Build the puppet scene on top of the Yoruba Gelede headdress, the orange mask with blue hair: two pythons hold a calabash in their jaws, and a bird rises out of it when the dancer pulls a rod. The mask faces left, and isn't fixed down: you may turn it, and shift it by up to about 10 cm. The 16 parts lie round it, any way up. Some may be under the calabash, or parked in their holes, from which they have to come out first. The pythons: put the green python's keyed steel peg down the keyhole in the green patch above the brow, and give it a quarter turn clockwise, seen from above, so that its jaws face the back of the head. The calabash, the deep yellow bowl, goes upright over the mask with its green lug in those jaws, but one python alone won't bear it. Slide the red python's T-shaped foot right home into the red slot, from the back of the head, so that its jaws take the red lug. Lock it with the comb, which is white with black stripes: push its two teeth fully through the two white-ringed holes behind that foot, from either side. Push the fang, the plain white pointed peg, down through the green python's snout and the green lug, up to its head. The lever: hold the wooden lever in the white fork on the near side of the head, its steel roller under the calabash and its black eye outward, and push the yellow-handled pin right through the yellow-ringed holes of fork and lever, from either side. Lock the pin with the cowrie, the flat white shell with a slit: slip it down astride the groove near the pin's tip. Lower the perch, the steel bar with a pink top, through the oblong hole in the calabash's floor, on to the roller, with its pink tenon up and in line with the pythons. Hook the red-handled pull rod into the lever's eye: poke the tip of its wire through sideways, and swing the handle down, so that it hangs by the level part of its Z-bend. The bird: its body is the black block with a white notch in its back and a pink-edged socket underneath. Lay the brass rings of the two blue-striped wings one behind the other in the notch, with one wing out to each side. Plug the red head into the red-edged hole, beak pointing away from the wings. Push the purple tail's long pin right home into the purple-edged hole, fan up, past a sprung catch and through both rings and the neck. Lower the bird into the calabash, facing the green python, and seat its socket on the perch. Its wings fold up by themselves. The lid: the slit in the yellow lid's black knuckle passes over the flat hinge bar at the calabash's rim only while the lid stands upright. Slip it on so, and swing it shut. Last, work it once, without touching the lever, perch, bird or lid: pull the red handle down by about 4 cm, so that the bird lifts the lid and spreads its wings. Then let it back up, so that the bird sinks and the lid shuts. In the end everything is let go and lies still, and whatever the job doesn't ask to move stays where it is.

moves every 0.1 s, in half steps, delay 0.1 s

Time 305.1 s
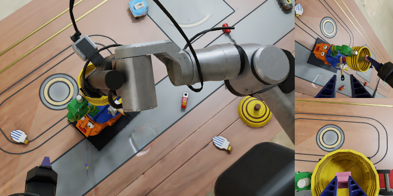C569 R468737356458582540571502570016e556693338 L448712298484563576522427565022e449713200

R501494497
hold
hold
hold
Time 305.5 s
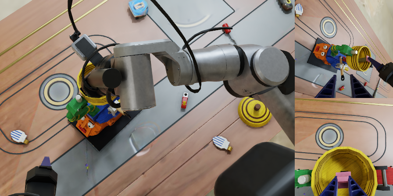C569 R469736356459582540571501570016e556692337 L448712298484563576522427565022e449713200

R501494497
R502484499501502502490
R500472500505502509490
R501466502511502513490
R500468500513502519490
